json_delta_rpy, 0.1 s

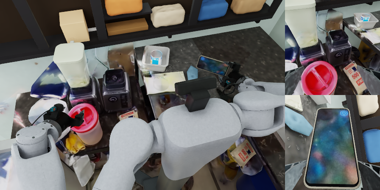R 379 -377 389, 95 5 -31, 31 -23 92, 76. L 259 395 470, 76 -34 -56, -41 -91 -1, 83. Camera -216 222 1168, 56 -15 -81, -25 -97 0

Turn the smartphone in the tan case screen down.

{"right": {"rotation": {"roll": -10.7, "pitch": -0.1, "yaw": 3.5}, "grip": 0.43}}
